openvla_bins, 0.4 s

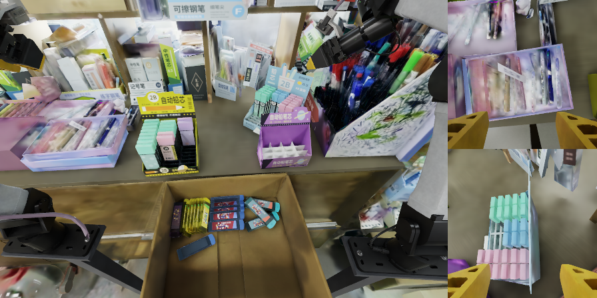R 278 -264 609, -64 24 73, 63 -39 67, 52. L -449 -188 446, 3 26 97, 100 3 -4, 51. Camera 492, -2 -69 -72

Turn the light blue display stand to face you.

118 137 150 130 130 128 142 128 128 128 128 128 128 142
